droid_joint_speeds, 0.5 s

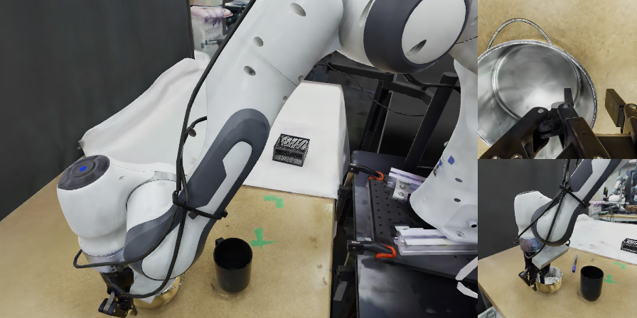R joints 26 59 5 -82 -6 141 32, 610 355 38, 0 -1 -100, -1 100 -1, 39. Camera 324 585 622, 23 -77 -59, -96 -29 0

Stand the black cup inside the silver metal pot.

[-0.01, -0.26, 0.01, -0.15, 0.02, -0.11, -0.01, 0.55]
